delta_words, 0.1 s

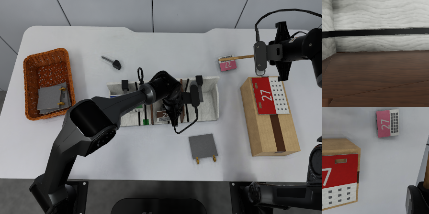R 334 591 409, -5 87 49, -12 -50 86, 16. L 61 805 306, 17 98 6, 8 4 -100, 8. Camera 877, 1 93 37, 100 -1 0

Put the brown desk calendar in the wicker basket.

R right 0 close 16 L left 1 up 8 near 6 tipaway 0 close 8
